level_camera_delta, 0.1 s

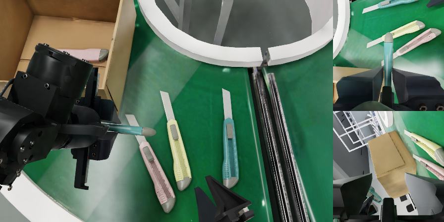R 71 588 83, -42 11 90, -29 92 -25, 52. L -87 491 164, 32 90 29, -10 33 -94, 12. Camera 698, 0 93 37, 100 0 0

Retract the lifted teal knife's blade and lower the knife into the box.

R515512505482518518501 L473470543521499501488
